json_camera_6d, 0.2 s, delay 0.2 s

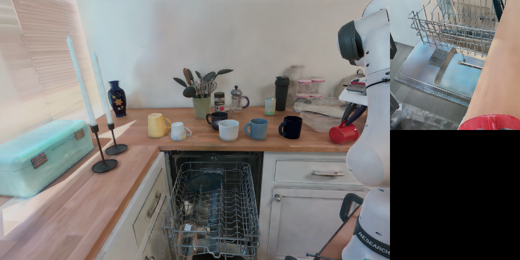R 670 -37 931, -52 84 16, -24 -32 92, 17. Camera 473, -6 -92 -39
{"arm": {"position": [0.670, -0.037, 0.931], "rotation": [-0.823, -0.436, -0.364, -0.236, -0.320, 0.917], "gripper": 0.017}}

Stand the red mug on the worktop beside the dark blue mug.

{"arm": {"position": [0.666, -0.046, 0.945], "rotation": [-0.508, -0.737, -0.446, -0.274, -0.352, 0.895], "gripper": 0.015}}
